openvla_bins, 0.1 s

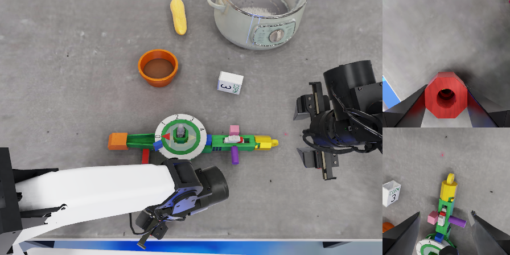R 208 12 615, -15 9 98, 9 99 -8, 52. L -67 177 678, -23 34 91, 52 -75 41, 40. Camera 706, 2 -46 -89

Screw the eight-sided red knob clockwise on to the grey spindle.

128 128 128 128 128 128 152 128 128 128 128 128 128 0
